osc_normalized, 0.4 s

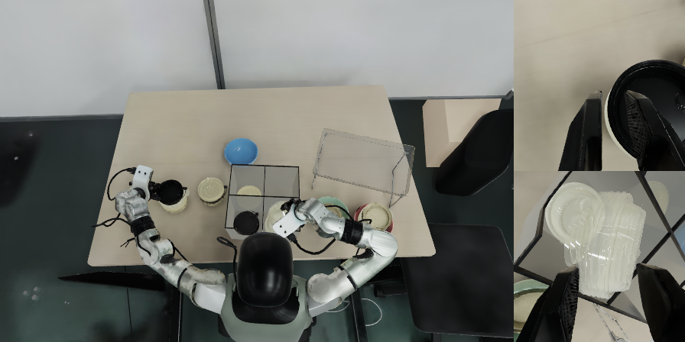R 255 -63 173, 31 30 -90, 63 65 43, 42. L 362 385 130, 72 -17 -67, -23 -97 0, 18. Camera -122 11 1078, 50 3 -86, 5 -100 -1

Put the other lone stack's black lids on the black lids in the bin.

[0.022, 0.030, -0.238, 0.004, 0.003, 0.024, 1.00, 0.001, 0.017, -0.162, -0.001, -0.001, -0.002, 0.56]
